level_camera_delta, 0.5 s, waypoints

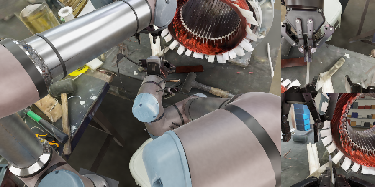R -15 636 515, 18 40 90, 98 -2 -19, 5. L -68 575 569, 0 100 0, -99 0 15, 54. Camera 758, -14 86 49, 99 16 0

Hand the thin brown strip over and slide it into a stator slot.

R636507488495527491495 L457463502500500500534
